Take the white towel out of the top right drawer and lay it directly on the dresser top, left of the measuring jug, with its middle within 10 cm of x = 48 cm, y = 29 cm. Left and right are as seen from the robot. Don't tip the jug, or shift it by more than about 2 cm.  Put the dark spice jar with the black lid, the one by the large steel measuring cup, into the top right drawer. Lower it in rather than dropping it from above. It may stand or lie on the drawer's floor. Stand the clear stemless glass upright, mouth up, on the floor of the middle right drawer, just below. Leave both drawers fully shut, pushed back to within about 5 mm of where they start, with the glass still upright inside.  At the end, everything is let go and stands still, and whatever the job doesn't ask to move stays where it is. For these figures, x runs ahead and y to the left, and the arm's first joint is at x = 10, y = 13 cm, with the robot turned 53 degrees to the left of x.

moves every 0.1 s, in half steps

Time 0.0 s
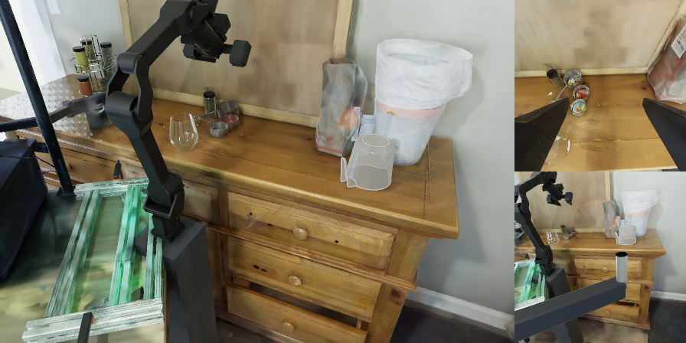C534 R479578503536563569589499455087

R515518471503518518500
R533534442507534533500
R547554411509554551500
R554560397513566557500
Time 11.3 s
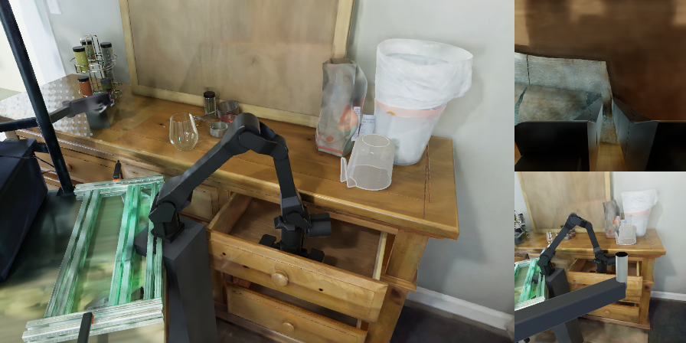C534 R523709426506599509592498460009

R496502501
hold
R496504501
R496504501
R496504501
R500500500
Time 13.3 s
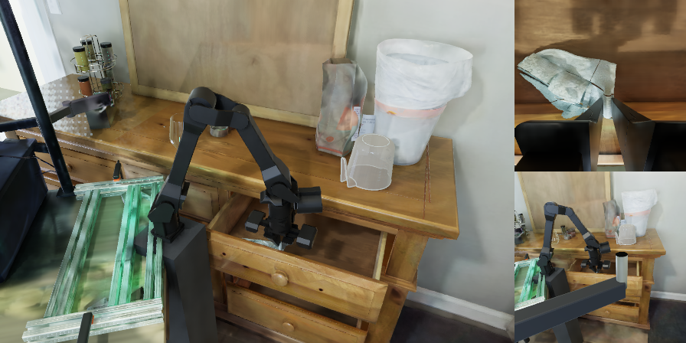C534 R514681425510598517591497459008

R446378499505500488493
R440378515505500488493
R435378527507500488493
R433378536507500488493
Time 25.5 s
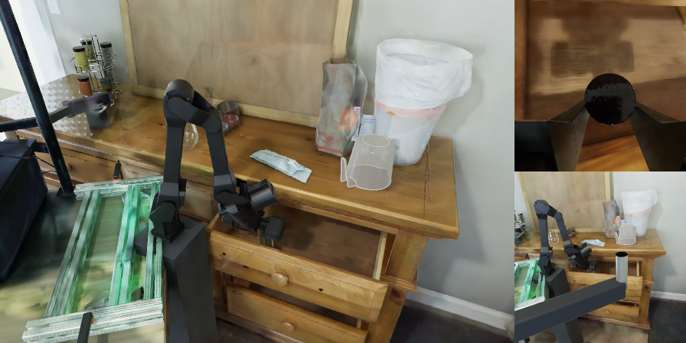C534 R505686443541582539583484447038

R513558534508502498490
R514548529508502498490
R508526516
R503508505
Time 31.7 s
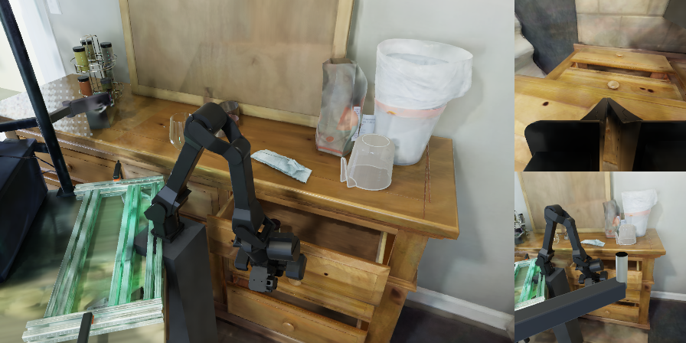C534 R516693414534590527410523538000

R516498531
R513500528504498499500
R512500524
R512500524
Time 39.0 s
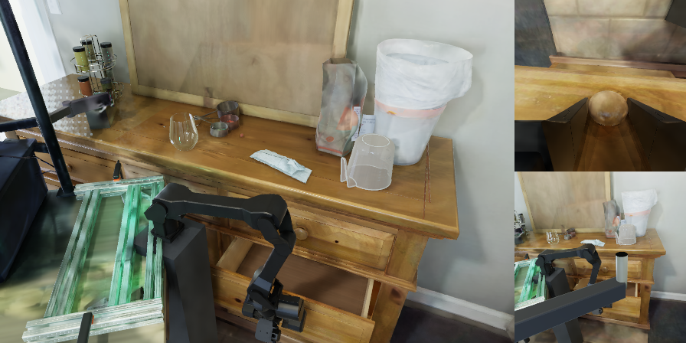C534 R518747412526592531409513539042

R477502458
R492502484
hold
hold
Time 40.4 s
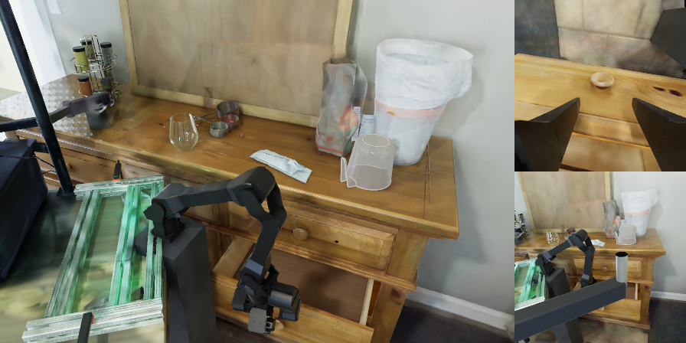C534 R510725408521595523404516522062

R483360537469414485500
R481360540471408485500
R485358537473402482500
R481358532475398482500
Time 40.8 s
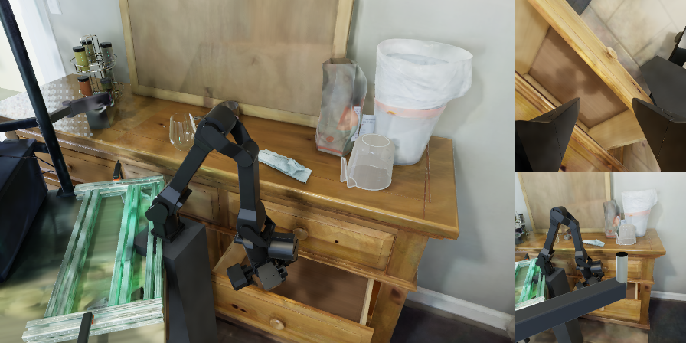C534 R506697415518597518414524456062

R484356527477396481500
R484354527478394479500
R485354529478394479500
R487354528478394479500
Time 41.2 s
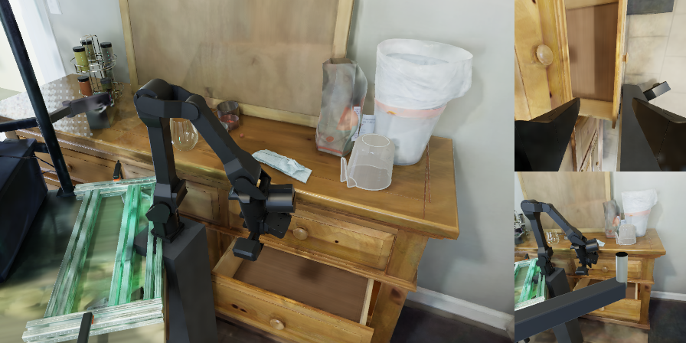C534 R502669421518597517471522407062

R485354529478394479500
R479354530480396480500
R468364543483402482500
R456370555485410481500
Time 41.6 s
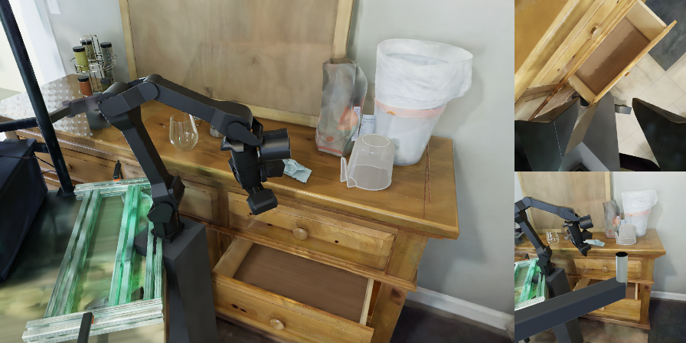C534 R497641428518597518542509410062

R439388569490426484507
R427400579493438487507
R416420590498454490508
R411432595500464492500
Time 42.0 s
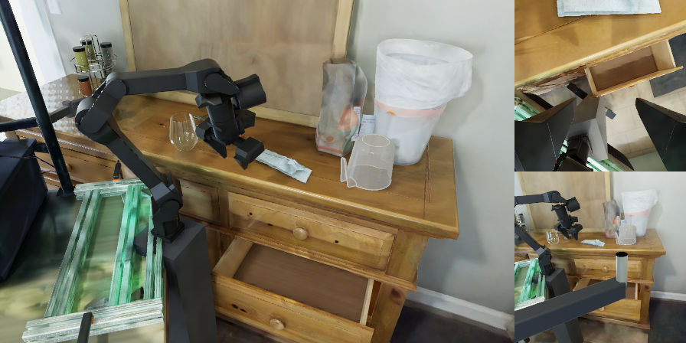C534 R482622444518596522575501434071

R407440596500470492508
R407440596500472492506
R410446600502474493508
R412450601502476493505
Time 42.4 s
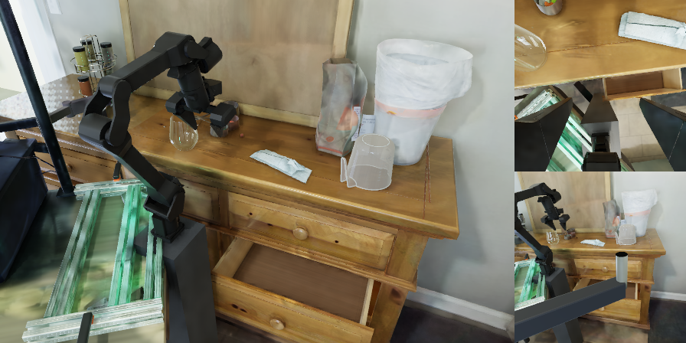C534 R463611464518595526587498450081

R421468603501482496506
R428482605500486498500
R438498605500490500500
R446508603500494500500
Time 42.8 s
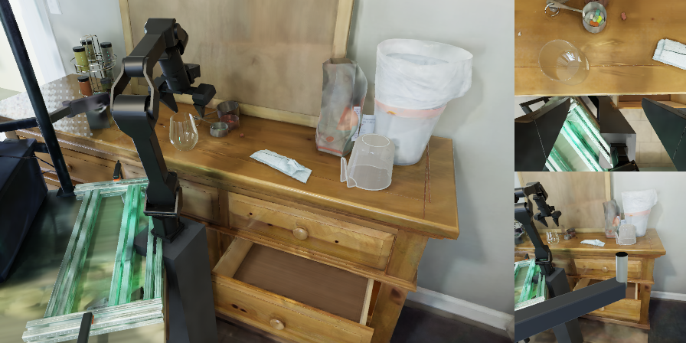C534 R449609485516595526591496459085

R455518598499498502500
R459524597
R466522583499500504500
R472516569
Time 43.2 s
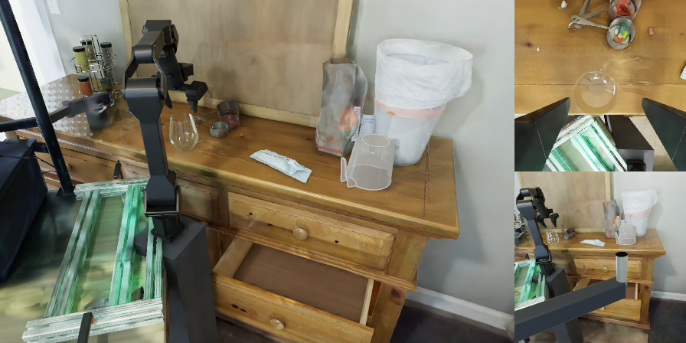C534 R441614503514596525591497460085

R485506537
R495502512
hold
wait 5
R501518496
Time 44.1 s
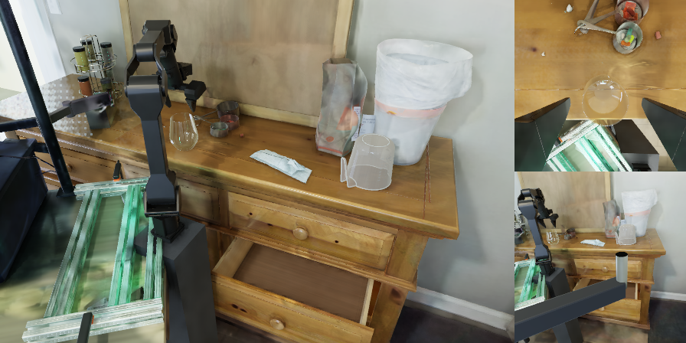C534 R440615506513596525591498459085

R498536490
R496542493
R499540496
R500536498
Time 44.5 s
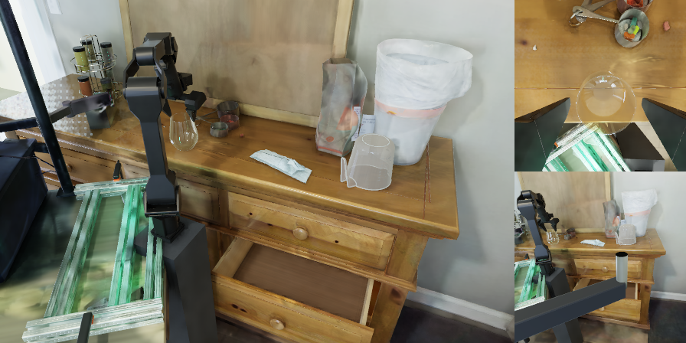C534 R439623505513596525591498460085

R500534498
R500520500
R500506500
hold
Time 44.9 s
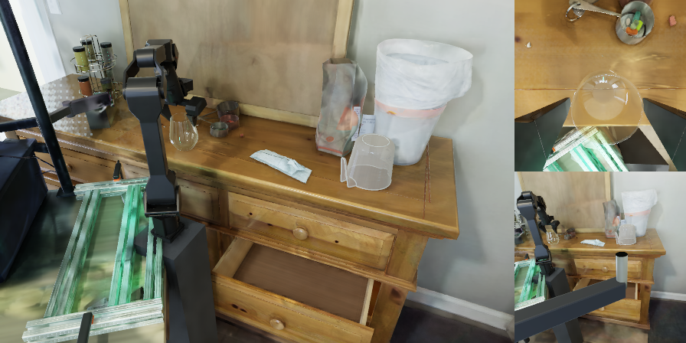C534 R439626505513596525591498459085

hold
R500500500500500500495
R500500500500500500495
R500500500500500500490
R500500500498500500490
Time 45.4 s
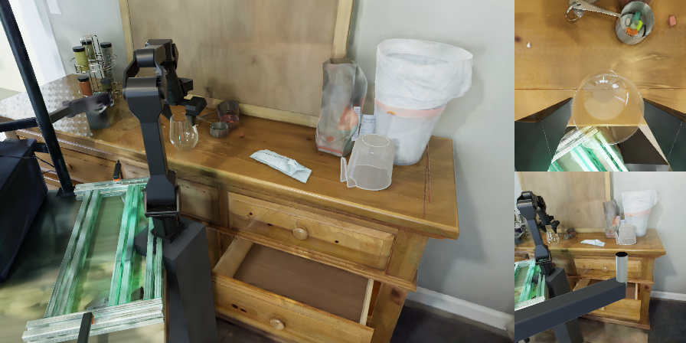C534 R439626505513596525591498459076

R500500500500500500490
R500500500500500500490
R500500498500500500490
R500500500500500500495
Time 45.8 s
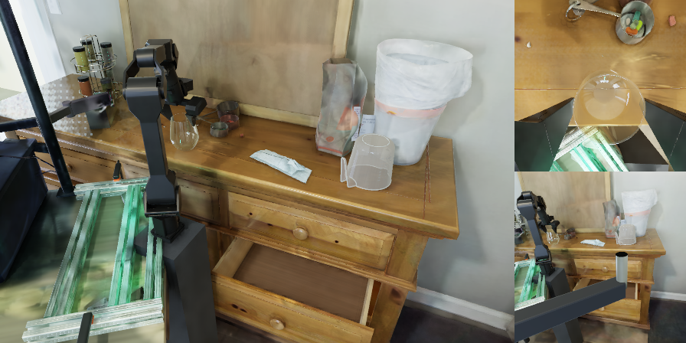C534 R439626505513596525591498459074

R500500500500500500495
R501474496500500500495
R502446493500500500505
R524434467
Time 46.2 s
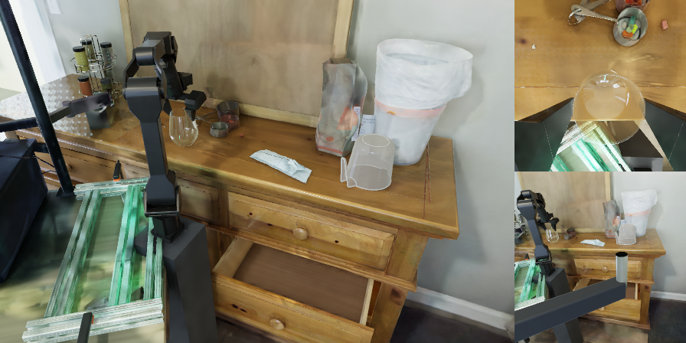C534 R440620503514596524591498459075

R544438439
R571464414
R586488399
R592500392
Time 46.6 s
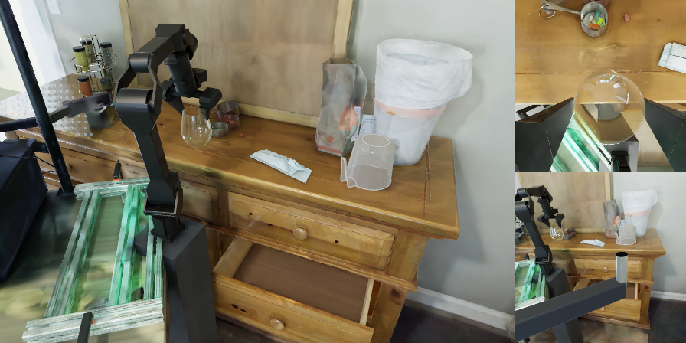C534 R455614486514596524591498458075

R590498392
R590500392
R590500392
R590500392
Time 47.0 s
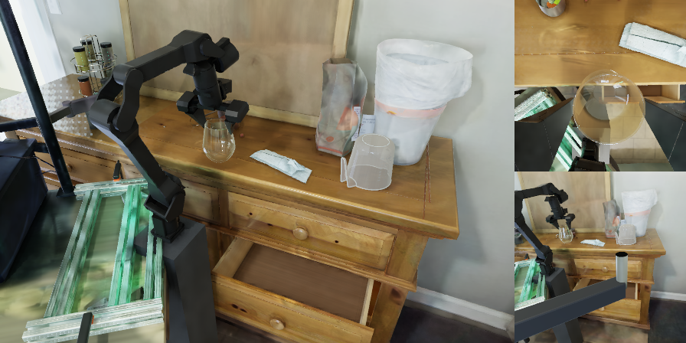C534 R474613464513596525591498458075

R590500392
R587518397
R586536399
R571574416
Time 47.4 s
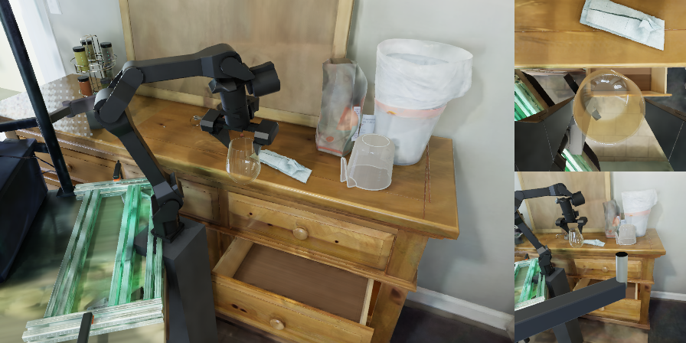C534 R491619443513596525591499459075

R559600431
R535624458
R521634476
R510640489
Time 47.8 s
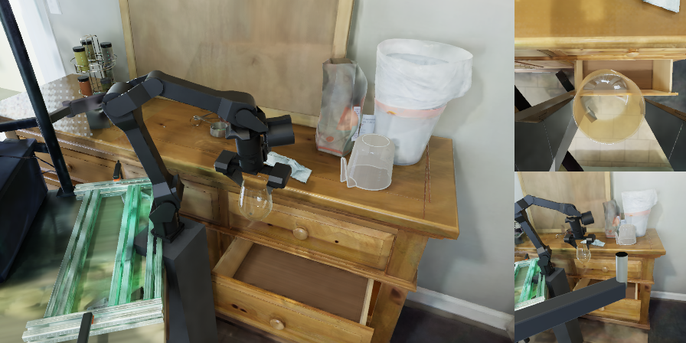C534 R498644435512596525591499459075

R504640493
R503642495
R503642495
R504638501
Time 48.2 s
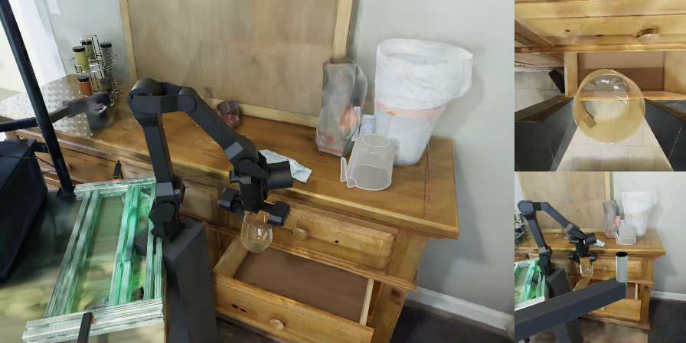C534 R498672434512596525591500459075

R508636508
R510628522
R514620531
R515614535
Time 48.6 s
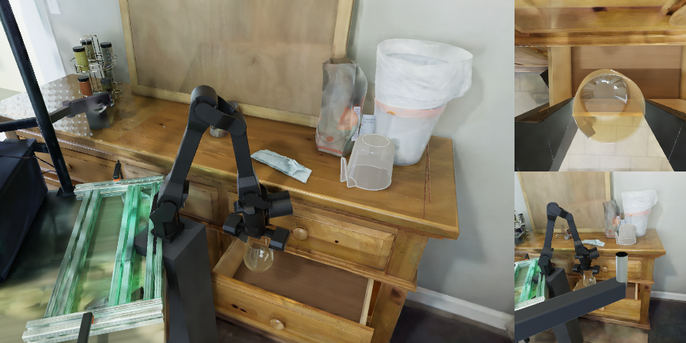C534 R500698438512596525591499459075

R517610533
R510602522
R505594513
R503588505
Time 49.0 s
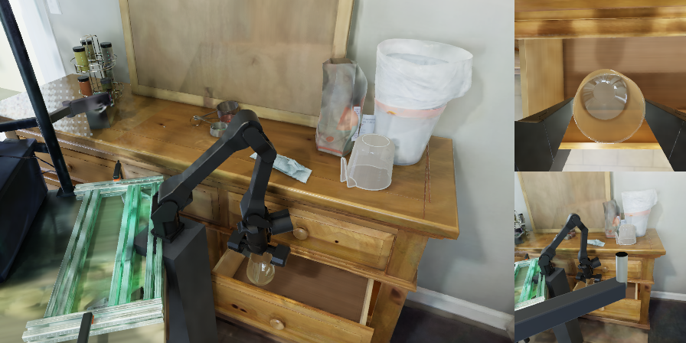C534 R502718442512596525591499459075

R503586503
R500586502
R502584501
R502576501
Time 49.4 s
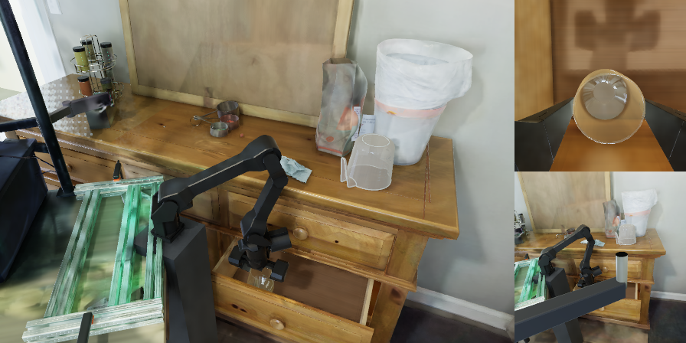C534 R502735442512596525591499459075

R502566501
R500536502
R502510501
hold
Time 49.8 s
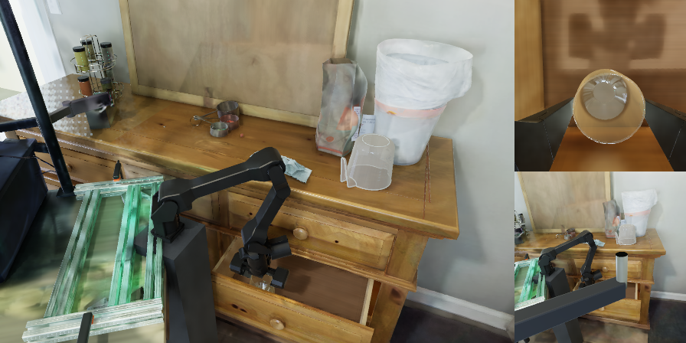C534 R502742443513596525591499459075

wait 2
R500504500
R500508500
R498506500
R500506500
R502506500
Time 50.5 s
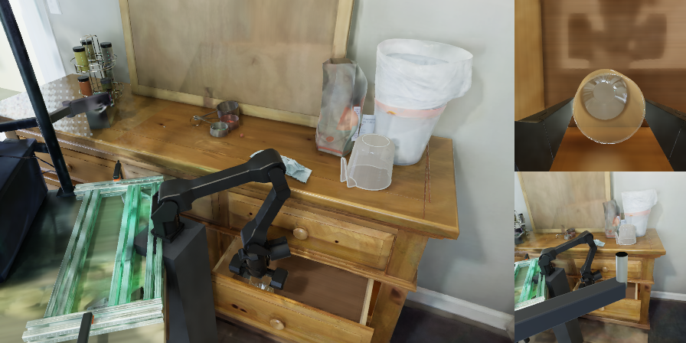C534 R501743442512596525591499459075

R500506500
R500500500
hold
hold
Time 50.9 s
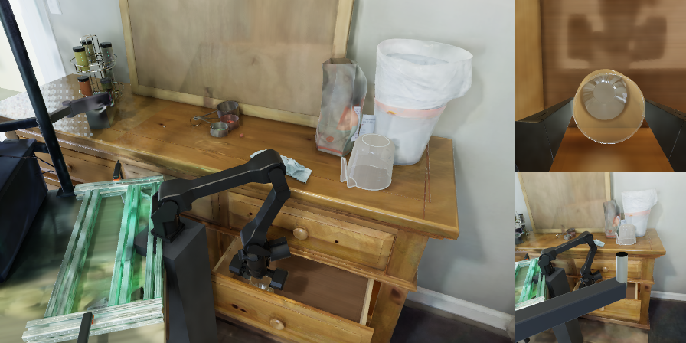C534 R502743443512596525591499459075

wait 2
R502504500
R500508500
R500500500
R500500500
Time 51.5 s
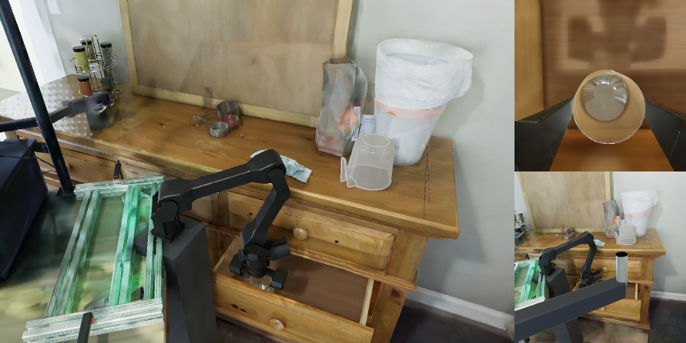C534 R502743443513596526591499459075

R500500500
R500498500
hold
R500498500500500500514
R500498500500500500505
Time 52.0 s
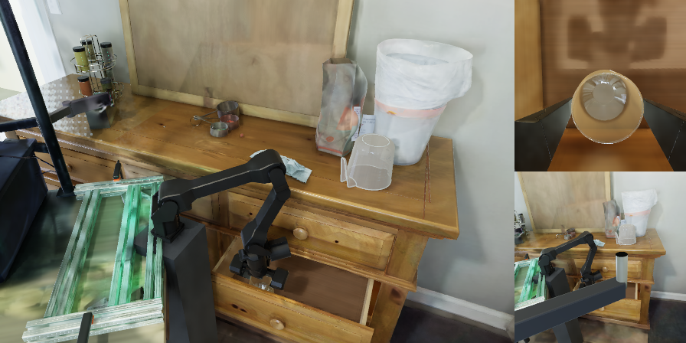C534 R502743443513596526591499459081

R500482502500500500508
R500470500
R499442496500504500500
R499420494
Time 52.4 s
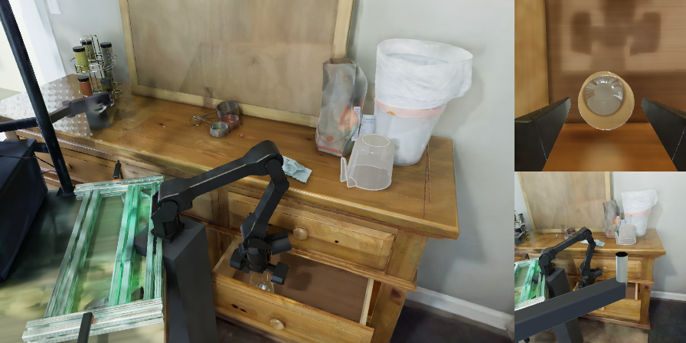C534 R502735443513596525591499458085

R498402476502522501487
R497396457503538505487
R501410440507568511481
R500424434510586516490
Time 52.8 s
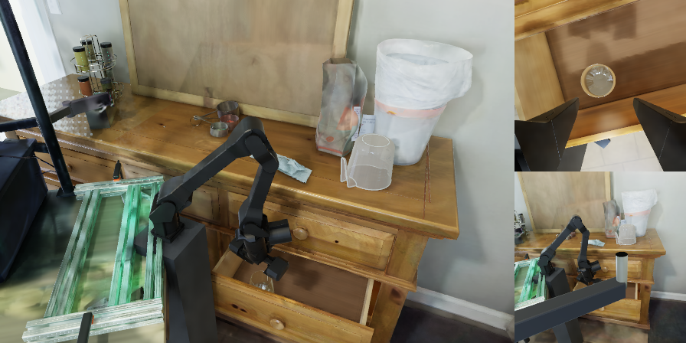C534 R502716434516596523572505430056

R504456435513604519481
R506482443516610523500
R505502447518612522483
R507508447518612522500
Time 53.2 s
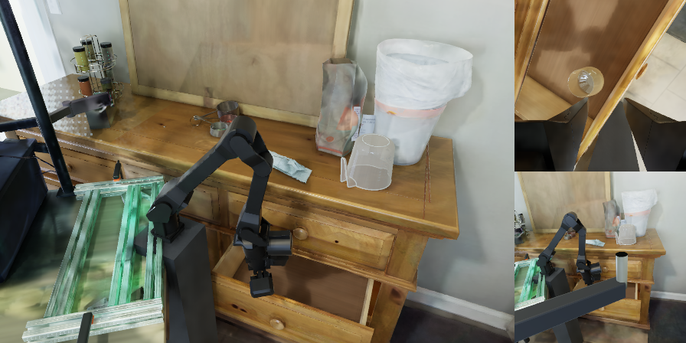C534 R503712423519596519501519402035

R507510449520610522484
R509510448520610522495
R507512449520612522484
R508514450520612522500
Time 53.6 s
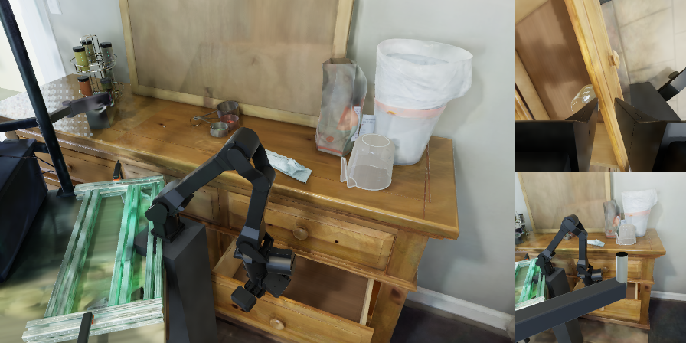C534 R505714413518597517429525434013

R508522450524612521489
R510530452525610518500
R514560459527602516491
R518586466527592516500
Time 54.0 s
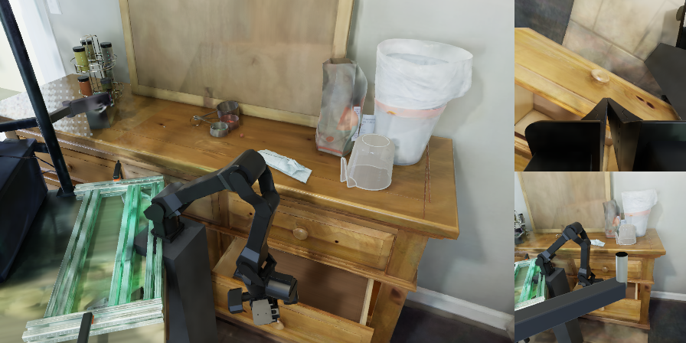C534 R508723404519596519402519505000

R522604480526572512500
R520612491525556508500
R515590502517530502500
R511566510510514499500
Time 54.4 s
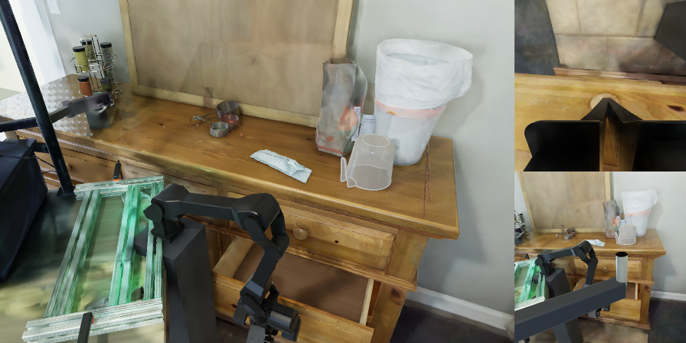C534 R512743403523594526409511539000

R504534509
R501512504
hold
hold
